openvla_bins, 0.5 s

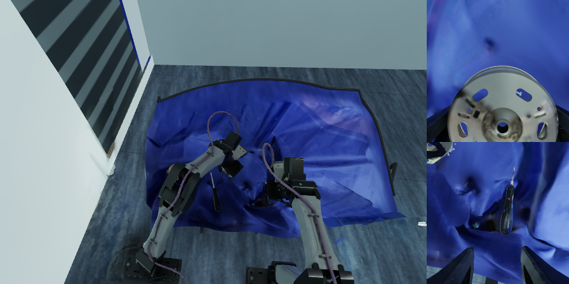R 235 178 886, -8 17 98, 99 -8 9, 37. L 82 112 1082, 25 35 90, 66 63 -42, 77. Camera 1011, 2 -57 -82

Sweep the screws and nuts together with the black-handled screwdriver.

128 128 128 128 128 128 108 142 133 140 128 127 128 103
